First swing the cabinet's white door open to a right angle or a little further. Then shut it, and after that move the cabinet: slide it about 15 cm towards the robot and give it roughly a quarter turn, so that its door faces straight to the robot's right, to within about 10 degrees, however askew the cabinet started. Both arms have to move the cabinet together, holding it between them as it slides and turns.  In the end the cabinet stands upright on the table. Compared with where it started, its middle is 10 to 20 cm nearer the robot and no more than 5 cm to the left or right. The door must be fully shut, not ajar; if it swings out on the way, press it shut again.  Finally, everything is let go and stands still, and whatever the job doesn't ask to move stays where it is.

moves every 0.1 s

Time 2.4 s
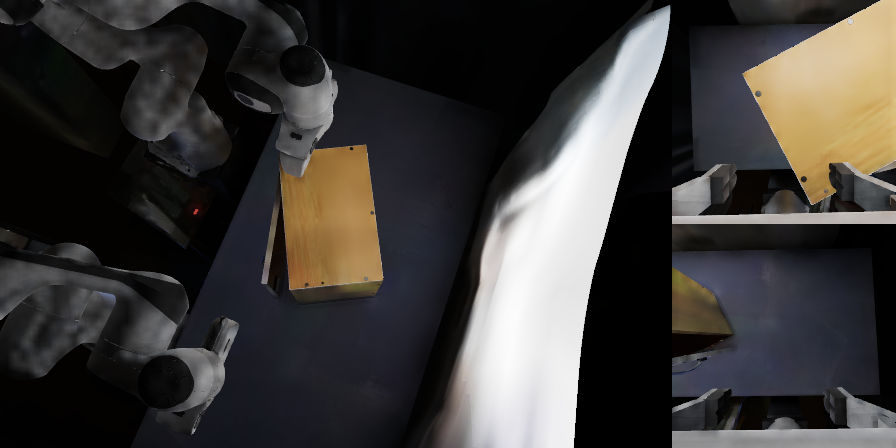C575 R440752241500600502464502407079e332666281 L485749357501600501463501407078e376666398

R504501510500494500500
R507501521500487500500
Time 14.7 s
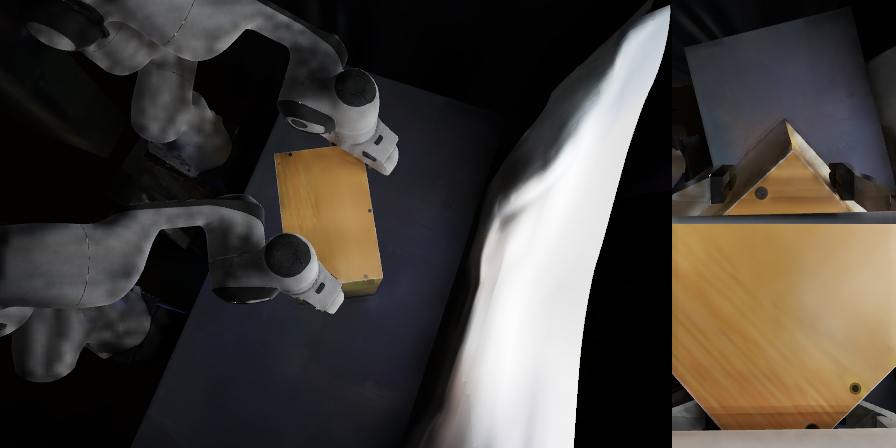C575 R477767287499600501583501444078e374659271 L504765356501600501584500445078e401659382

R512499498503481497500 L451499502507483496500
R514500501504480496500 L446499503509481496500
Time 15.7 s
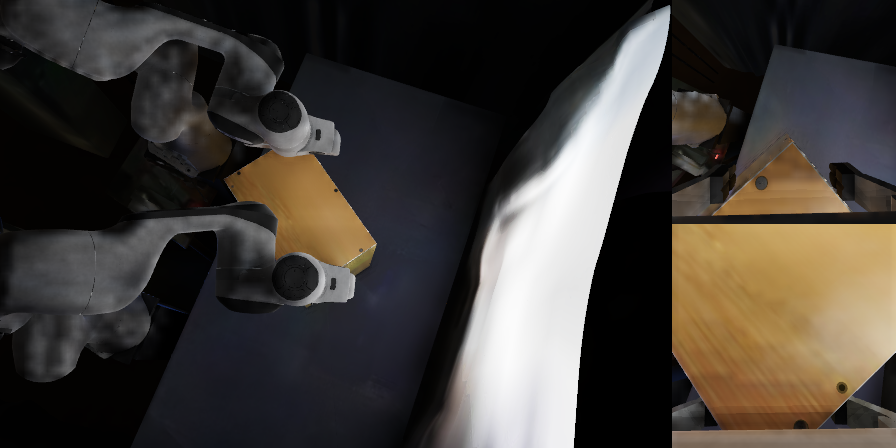C575 R481767286499599512600502492080e377659271 L472764360500598522600502491078e365671382

R512503513504483498500 L448499494509482497500
R510503516504484498500 L449499493509483498500
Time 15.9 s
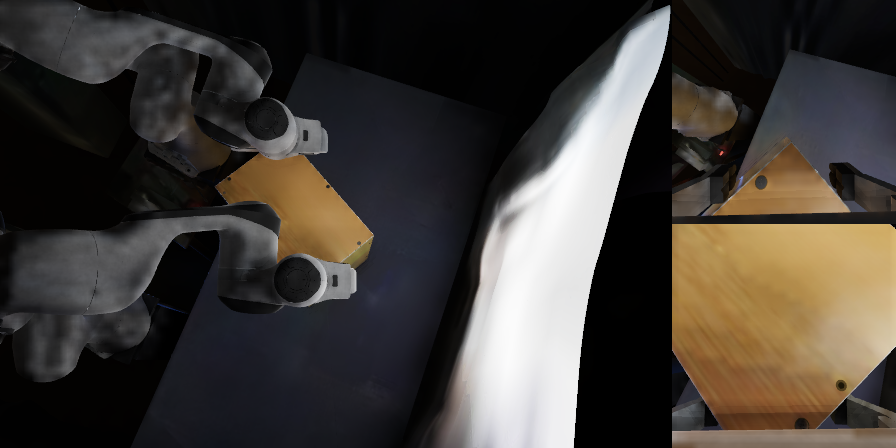C575 R481767287499599514600501502080e377659271 L465764360498597526600502501078e359675384

R508503517504484499500 L450499493509483498500
R506504516505484500500 L451500492509484499500
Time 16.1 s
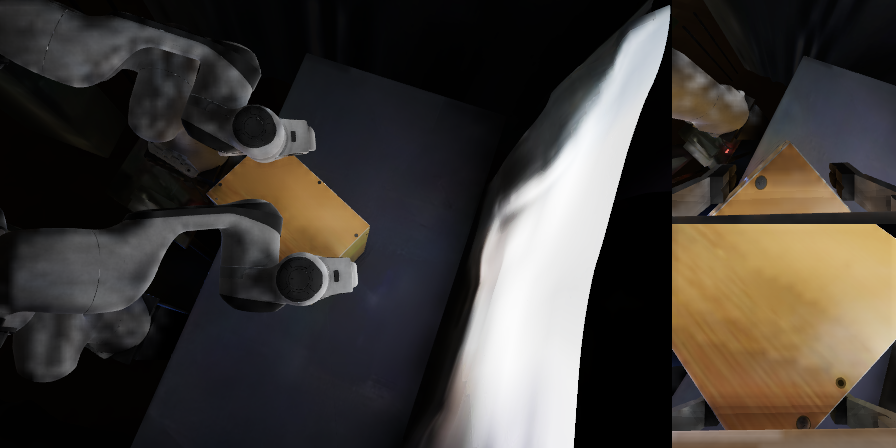C575 R482766289498599516599500510080e378660271 L458764360495595530599502510078e354679386

R504504516505484501500 L453500490509484499500
R502504515504485501500 L453500489509485499500
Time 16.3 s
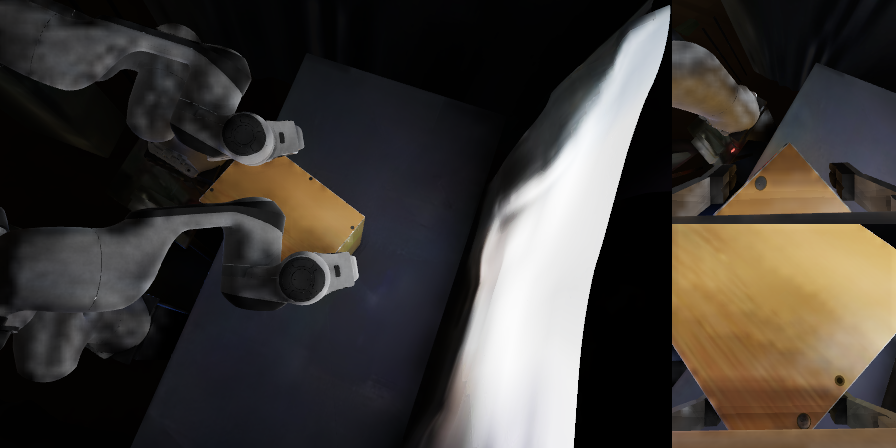C575 R482766290497598519598499519080e378660271 L452764359492594533598502518078e350683388

R501505515504486502500 L455499489508485499500e475529512
R501505512503490502500 L468499489506490499500e482521507
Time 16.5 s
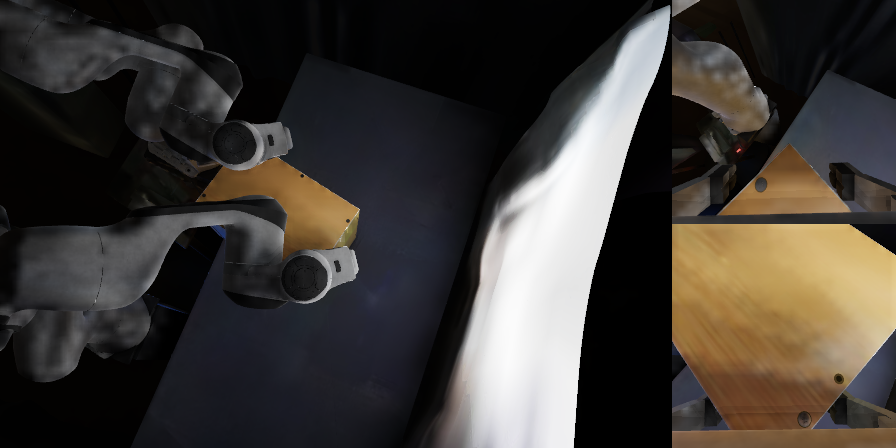C575 R481766292495598520596499526080e379660271 L446764358489593536597502525078e347686390

R500506511503492502500 L473499488505491499500
R499506511502493502500 L476499489505492499500
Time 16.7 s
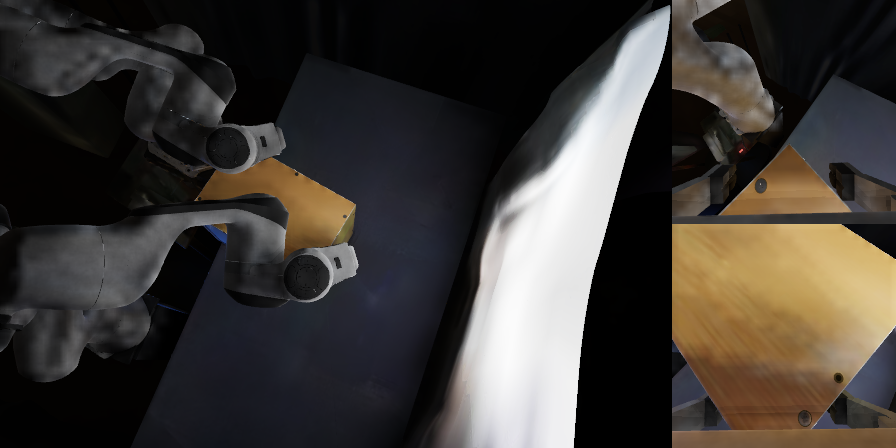C575 R481766293494598521595499530080e379660271 L442764358487592538595501530078e345688390

R497506511502493502500 L476499487505492500500
R497506510501495502500 L482499487504494500500
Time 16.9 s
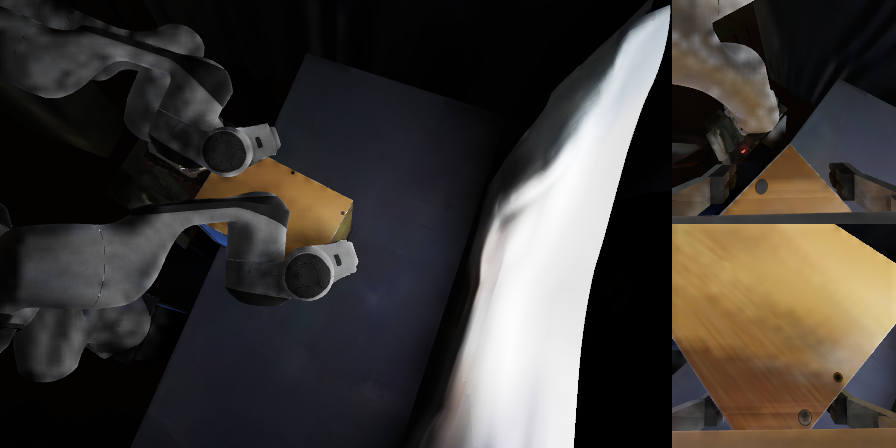C575 R481766294493597522594499534080e379660271 L440764358485591539594501533078e344689391

R496507509501495502500 L484499485503495500500
R496507508501496502500 L486498486503495500500
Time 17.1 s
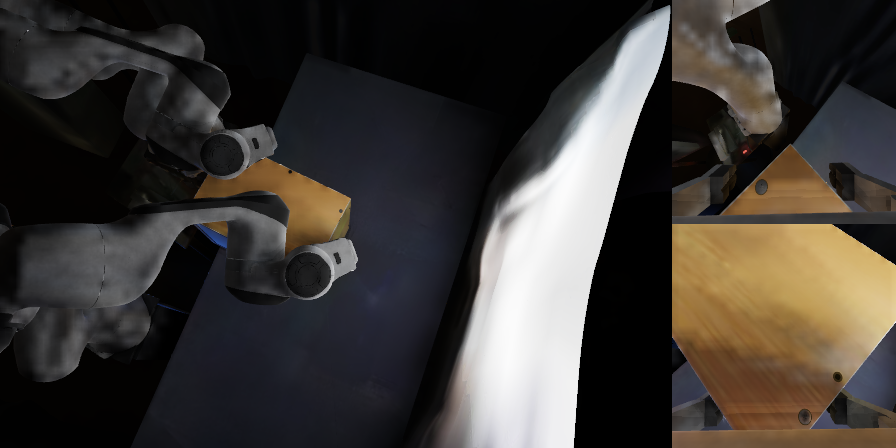C575 R481766295493597522593498536080e379660271 L438764357484590540593500536078e344690391

R496507508501496503500 L486498485502496500500e496504494
R495507508501496503500 L486498486502496500500e496505494
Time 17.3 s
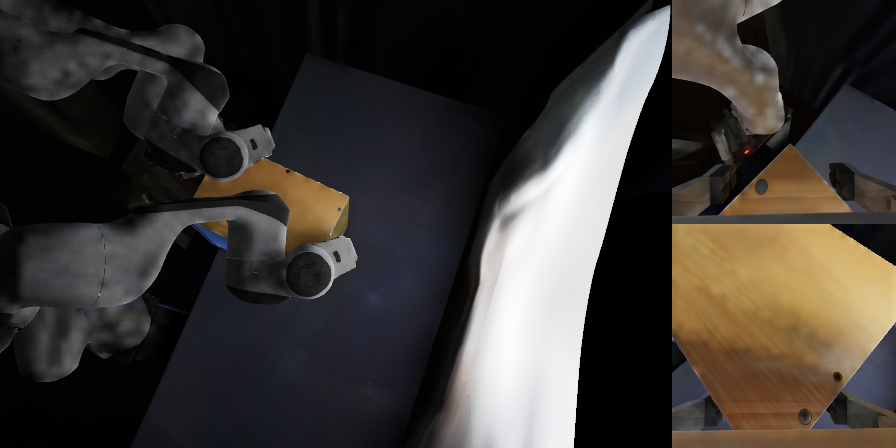C575 R481766295492597523592498538080e379660271 L436764357483590541592501538078e343690391

R496507507501497503500 L489497486502497500500
R496507507501497503500 L490497486502497500500
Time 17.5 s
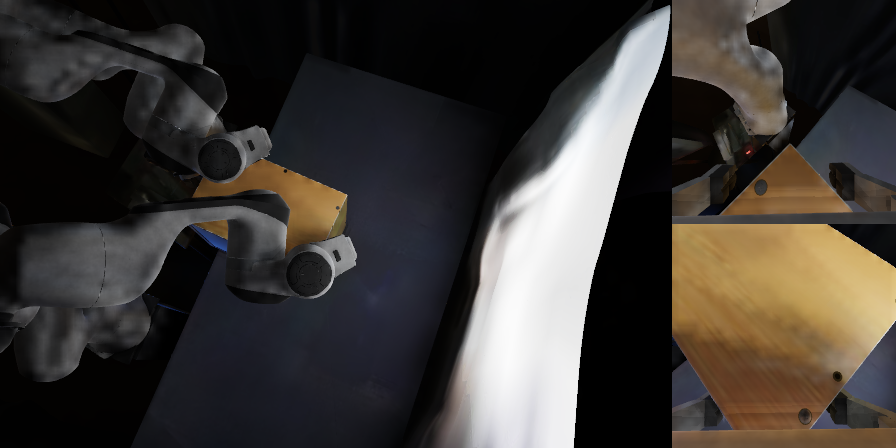C575 R480766296492597523592498540080e380660272 L435764356482589541592501539078e343691391

R496507506501497503500 L490497486502497500500
R496507506500498503500 L491497486502497500500
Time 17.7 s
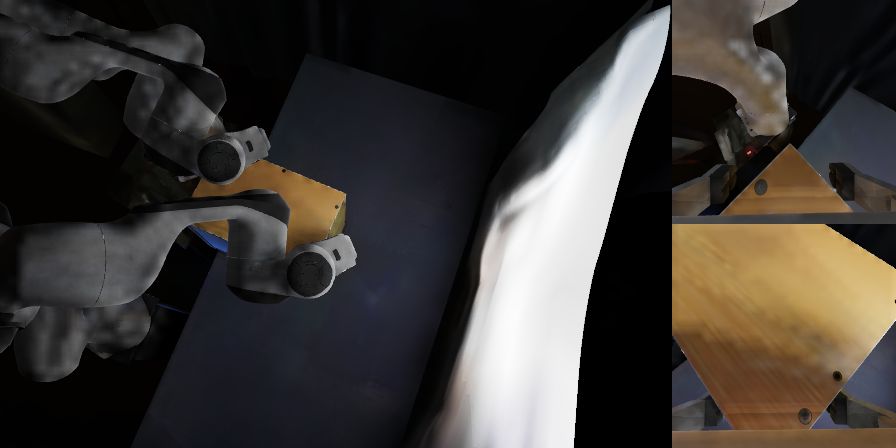C575 R480766296491597523591498541080e380660272 L434764356481589541591501540078e343691391

R496507506 L493497486
R497507505 L495497487e498503493
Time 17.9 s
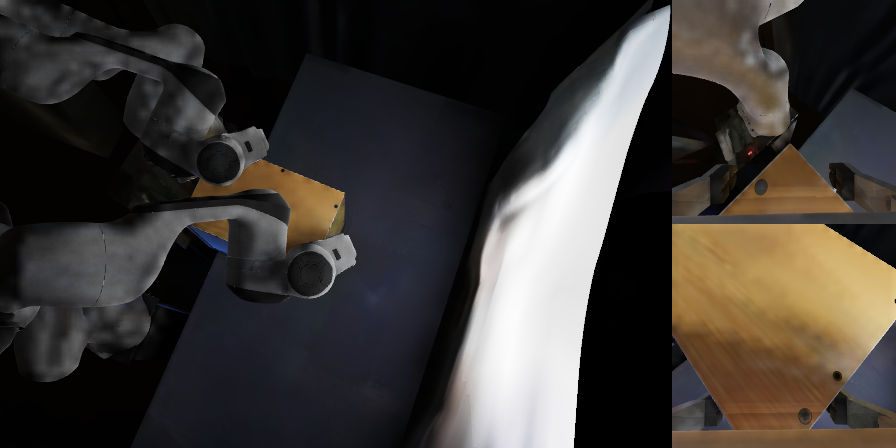C575 R480766296491597523591498542080e380660272 L433764356480589542591501542078e342691391

R497507504 L497497487e498503493
R498507503 L498497487
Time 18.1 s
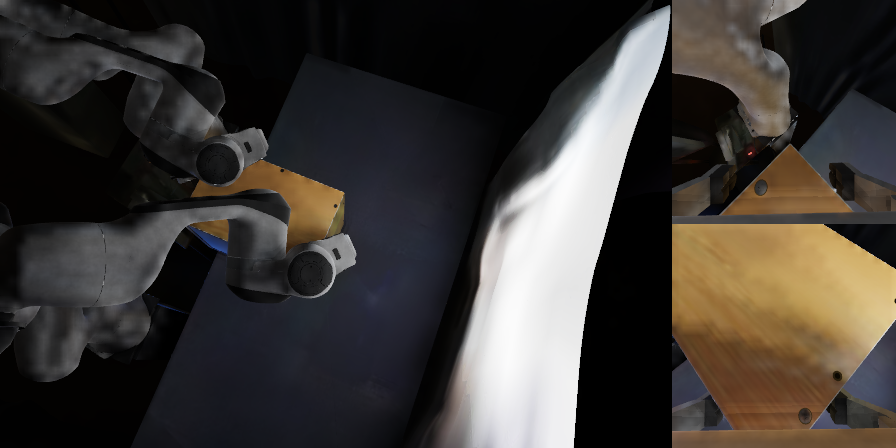C575 R480766296491597523591498542080e380660272 L433764356480588542591501542078e342691391

R498507503 L498496487
R498507503 L498496487
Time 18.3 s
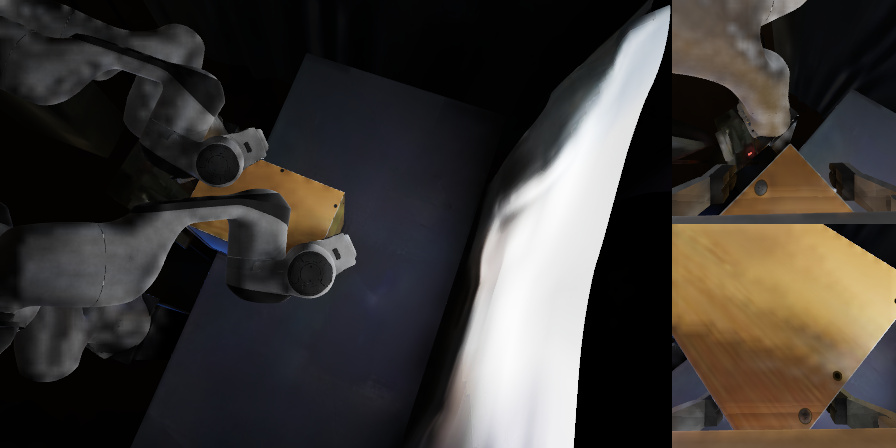C575 R480766296491597524591499542080e380660272 L433764356480588542591501542078e342692391

R498507503 L498496487
R498507503 L499496487
R498507503 L499496487
R498507503 L499497487
R498507503 L499497487
R498507503 L499496487
R502507490 L498496497
R505507478 L497495507
R509505469 L496490509
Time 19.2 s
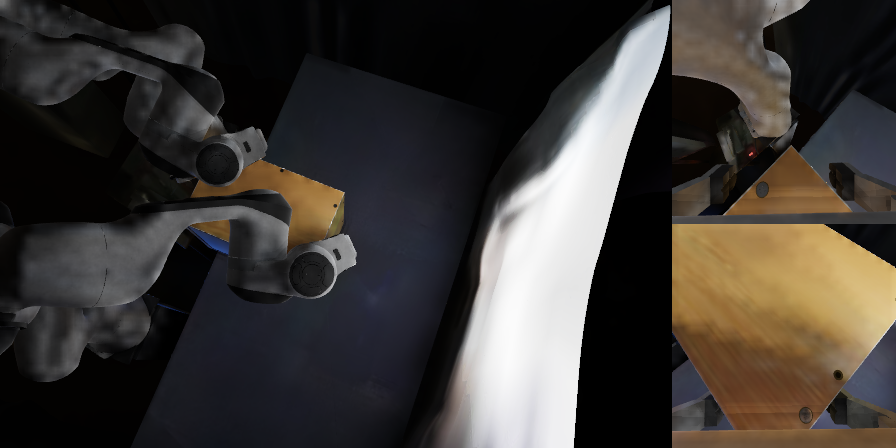C575 R480766295490597524591499542080e380660271 L432764356479588542591501542078e342692391

R513503461 L496486511
R514488453 L498475510
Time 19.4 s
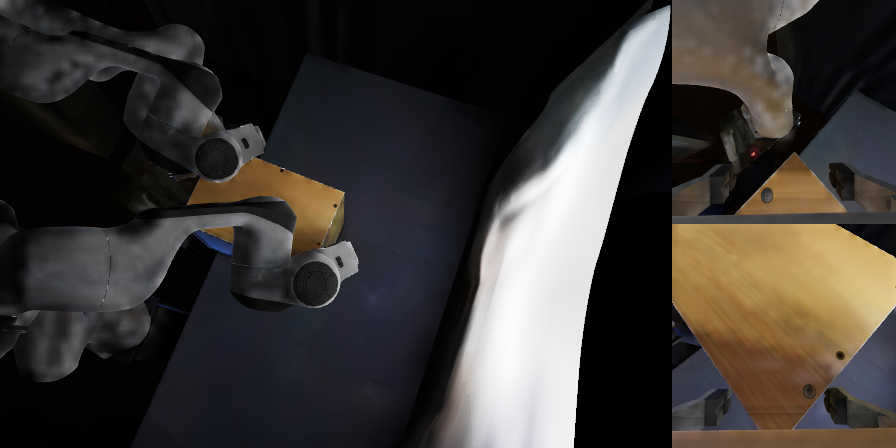C575 R481766292489596524591500542080e381660271 L431762357478589541590502543078e341694392

R513475450 L500465510501502497500e485523499
R505460447 L502453507502502497500e488519494
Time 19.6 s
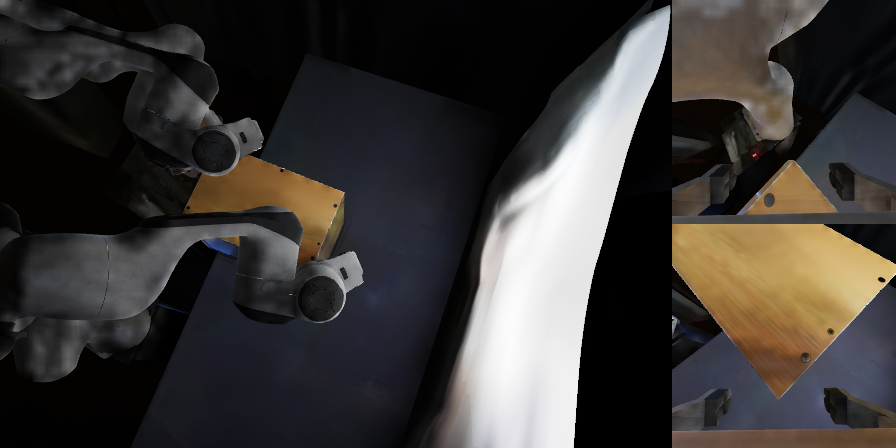C575 R483763286488596526591500542080e381660270 L431758358478589540590503543078e339697393

R496449445 L503445504502502497500
R488447446497500499500 L504446503502501497500
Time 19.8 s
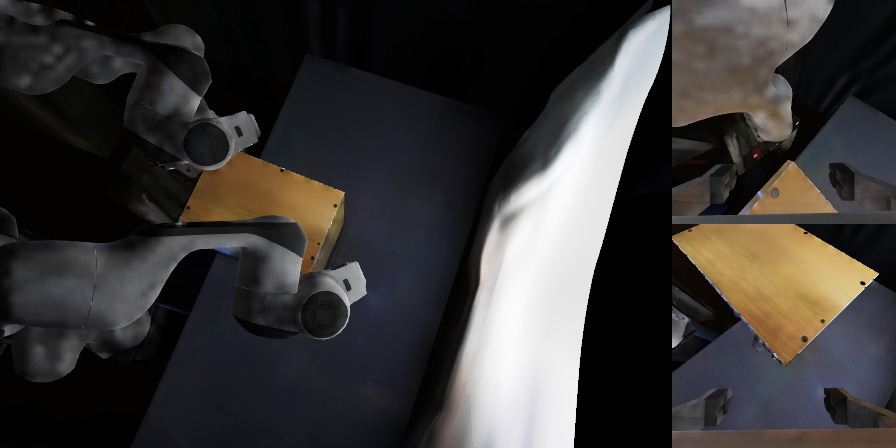C575 R483758282488596526591500542080e380660269 L430753358479589540591502542078e338698393

R483449447497500498500 L505450503502500498500
R485466459497501499500 L505465503503499499500
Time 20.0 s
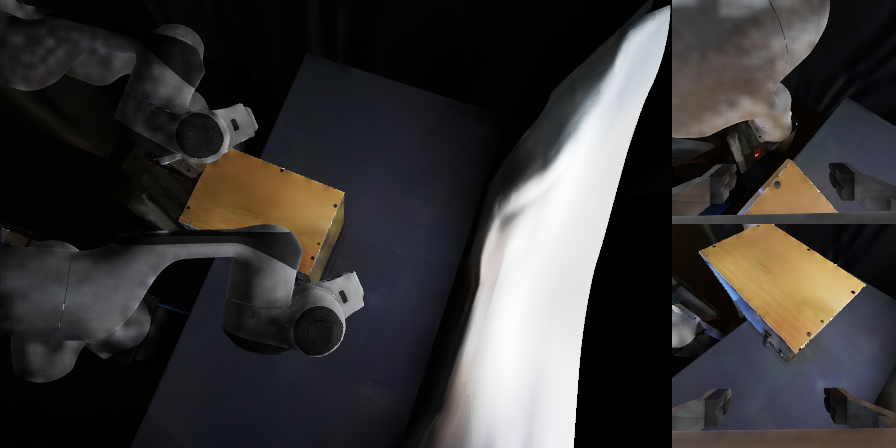C575 R481748275488596527591499542080e374659268 L430745358480590540591502541078e337699393

R489483470496501499500 L505478504503499499500
R493496479496501500500 L505487504503500499500
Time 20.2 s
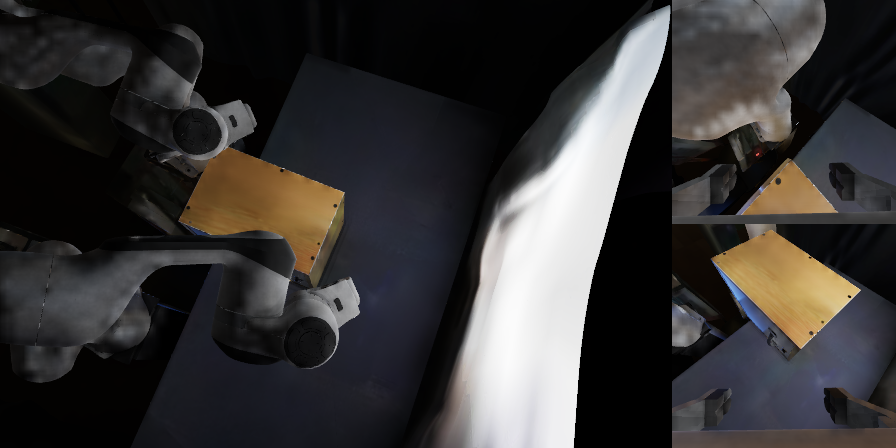C575 R480744273489596527591498542080e371659267 L430743358480590539591502542078e337699392

R496503483495500500500 L505492504504500499500
R496504484495500500500 L505492504504500499500
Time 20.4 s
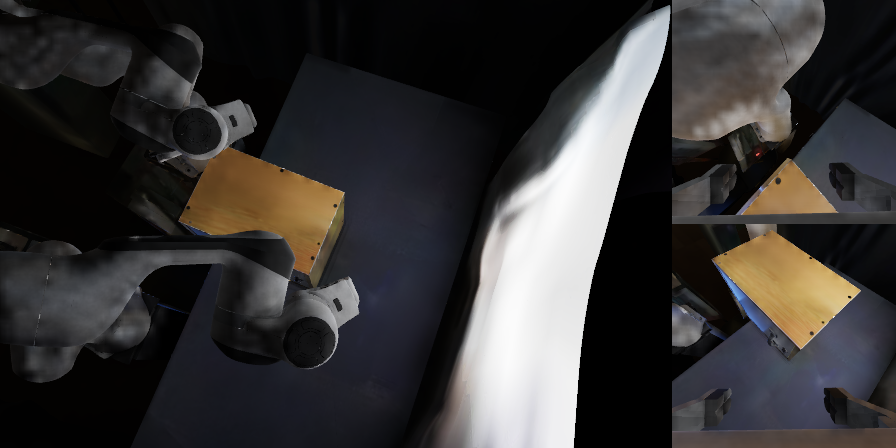C575 R480744272489596527591499542080e371659267 L430743358480590540591502541078e337699392

R497504484495501500500 L505492504504500499500
R497504486497501500500 L504493503503500500500
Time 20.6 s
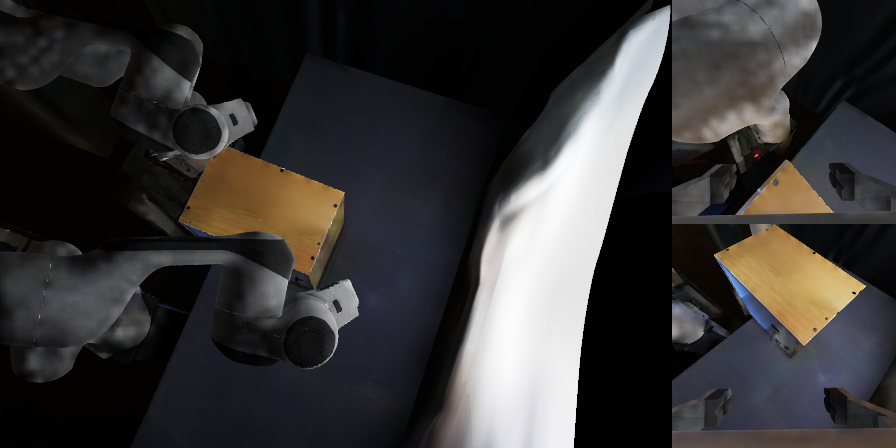C575 R479744271489596525590500543080e371659267 L431742359481589541591501541078e337699391

R498503490 L503496502
R499501495 L501498500
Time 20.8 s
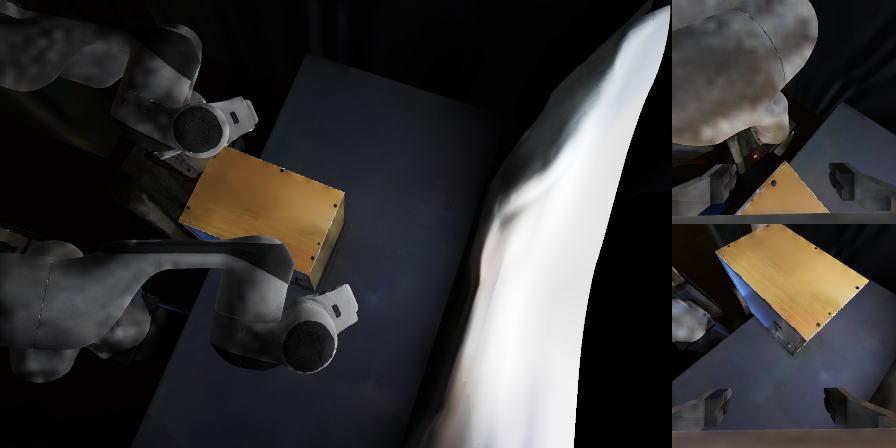C575 R479745269488596524591501542080e371659267 L432741359481589541591500542078e337699390

hold
hold
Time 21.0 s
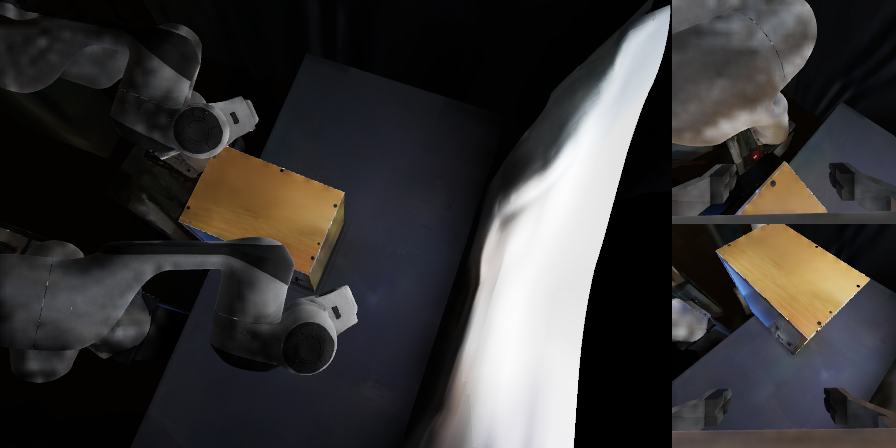C575 R479745268488596524591501542080e371659267 L432740359481589542591500542078e337699389

hold
hold
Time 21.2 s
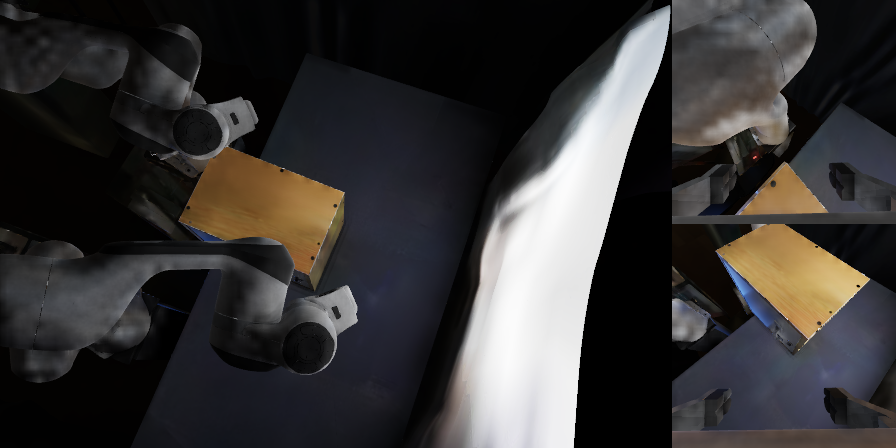C575 R479745268488596524591501542080e371659267 L431741359481589542591500541078e337699389

hold
hold
hold
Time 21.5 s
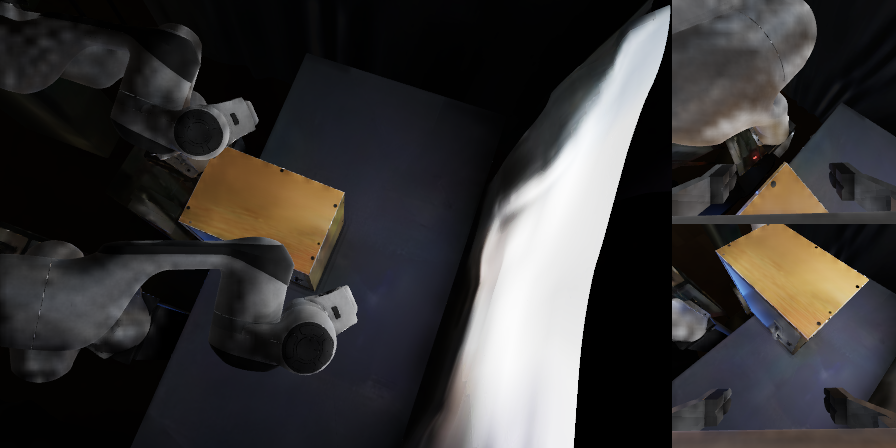C575 R479745268489596524591500542080e371659267 L431741359481588542591500541078e337699389

hold
hold
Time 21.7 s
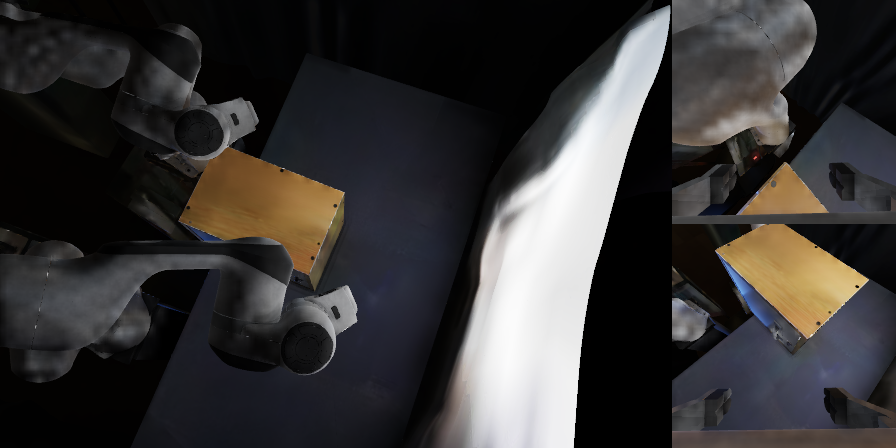C575 R479745268489597524591500542080e370659267 L432741359480588542591500541078e338699389

hold
hold
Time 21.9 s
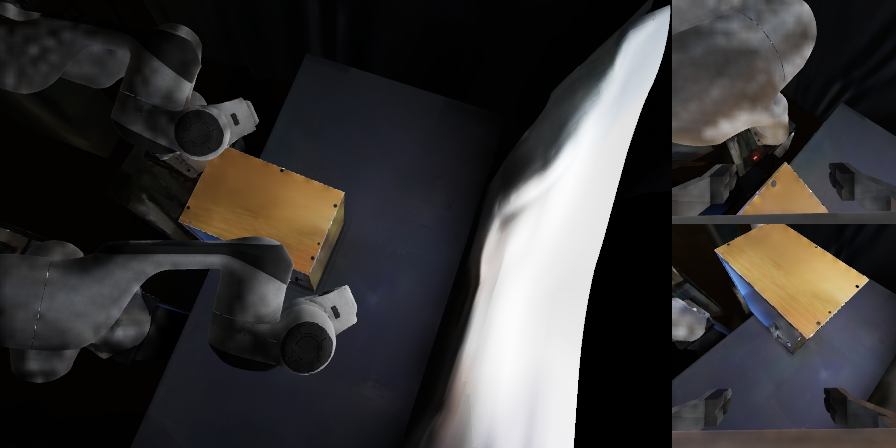C575 R479745268489597524591500542080e370659267 L432741359480588542591500541078e338699389

hold
hold
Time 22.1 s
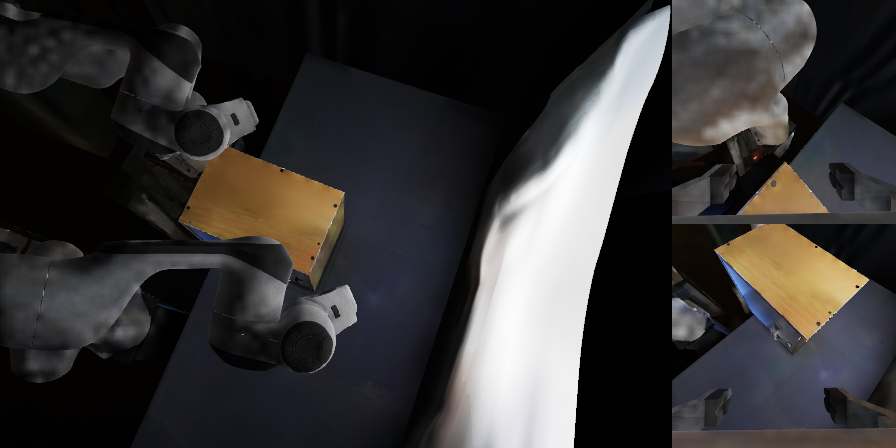C575 R479745269489597524591500542080e370659267 L432741359480588542591500541078e338699389

hold
hold
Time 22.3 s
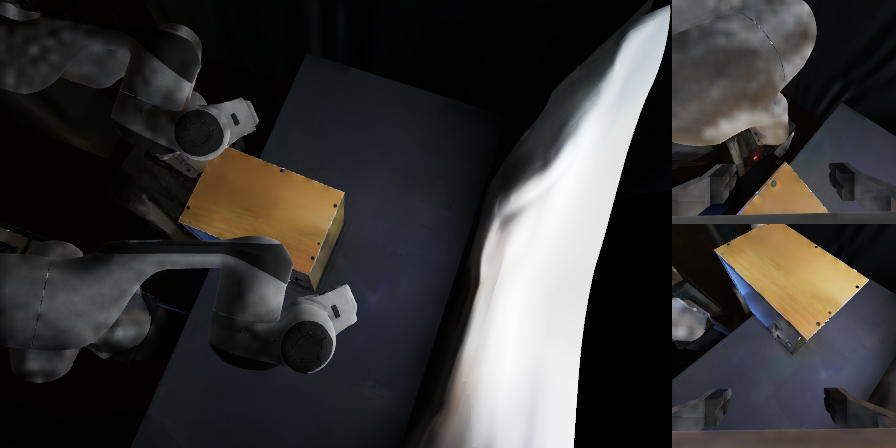C575 R479745269489597524591500542080e370659267 L432741359480588542591500541078e338699389

hold
hold
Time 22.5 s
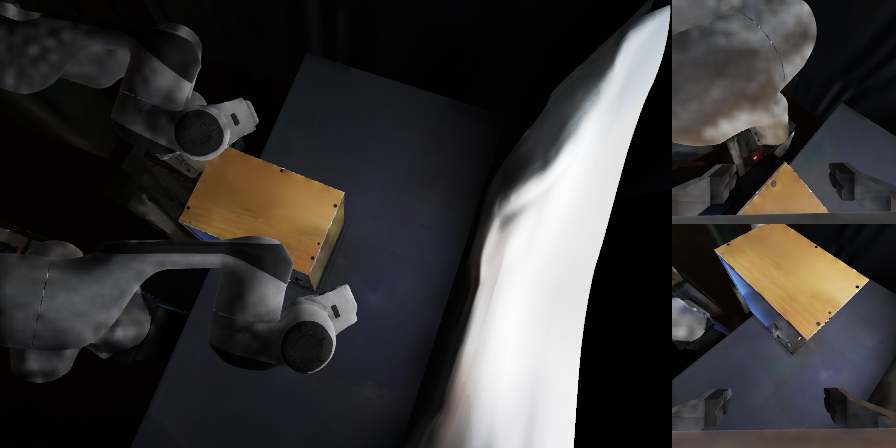C575 R479745269489597524591500542080e370659267 L432741359480588542591500541078e338699389

hold
hold
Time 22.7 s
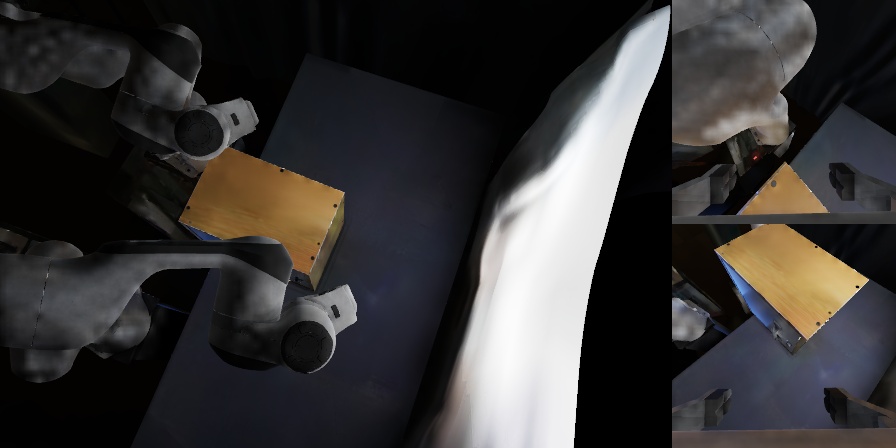C575 R479745269489597524591500542080e370659267 L432741359480588542591500541078e338699389

hold
hold
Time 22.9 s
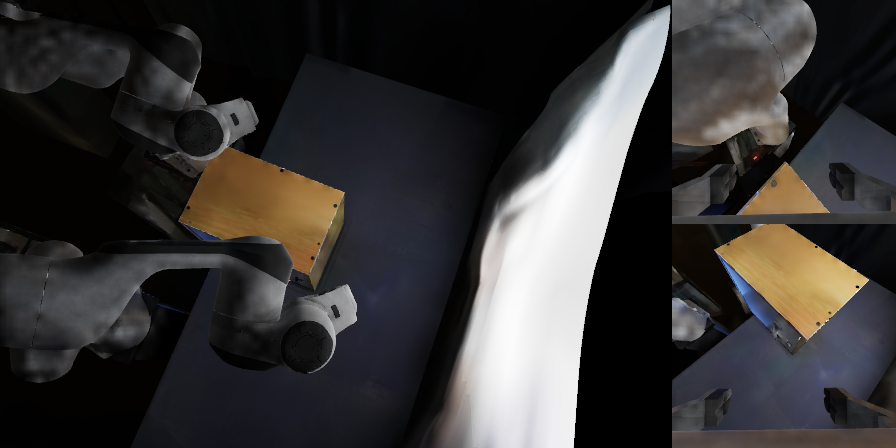C575 R479745269489597524591500542080e370659267 L431741359480588542591500541078e338699389

done
